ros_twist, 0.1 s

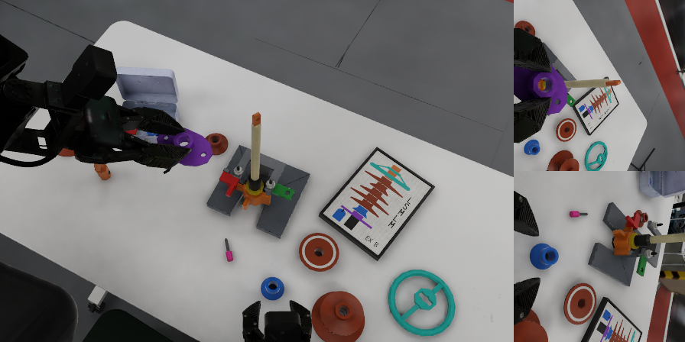R 336 -150 71, 67 38 -64, 50 -87 0, 52. L 439 78 293, 56 -52 -65, -68 -73 0, 30. Camera 157 -213 954, 40 22 -89, 49 -87 0

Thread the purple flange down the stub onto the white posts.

right_twist: {linear: {x: 0.000, y: 0.000, z: 0.000}, angular: {x: 0.00, y: 0.00, z: 0.00}}
right_gripper: {position: 0.052}
left_twist: {linear: {x: 0.039, y: -0.096, z: 0.167}, angular: {x: 0.02, y: 0.02, z: 0.24}}
left_gripper: {position: 0.017}
